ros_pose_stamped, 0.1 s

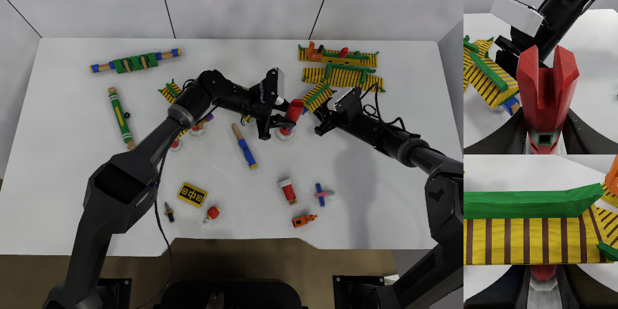R 481 -226 33, 66 57 -49, 66 -75 1, 22. L 411 -138 105, -7 -86 -50, -100 7 1, 30. Camera 121 4 750, 29 0 -96, 0 -100 0
right_pose: {position: {x: 0.4807, y: -0.2255, z: 0.0334}, orientation: {x: -0.806, y: -0.306, z: -0.475, w: 0.176}}
right_gripper: {position: 0.0219}
left_pose: {position: {x: 0.4108, y: -0.1383, z: 0.1054}, orientation: {x: 0.592, y: -0.632, z: 0.338, w: 0.368}}
left_gripper: {position: 0.0302}

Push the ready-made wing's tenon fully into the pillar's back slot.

right_pose: {position: {x: 0.4731, y: -0.2195, z: 0.0334}, orientation: {x: -0.805, y: -0.307, z: -0.475, w: 0.178}}
right_gripper: {position: 0.0000}
left_gripper: {position: 0.0000}
